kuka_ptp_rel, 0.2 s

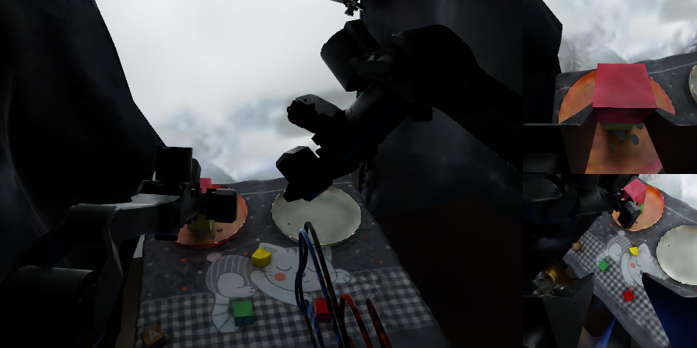R joints 21 104 115 -77 -22 -15, 356 -51 261, 22 47 -85, 67 -71 -22, 55. L joints -14 121 81 4 -1 0, 559 113 83, 78 -18 -59, -23 -97 0, 44. Camera -69 73 624, 78 -12 -61, -15 -99 0

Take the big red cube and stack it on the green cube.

R: GRIP(55.7)
L: PTP_REL {A1 0.11, A2 0.55, A3 -0.68, A4 1.43, A5 0.07, A6 0.13}
L: GRIP(38.6)
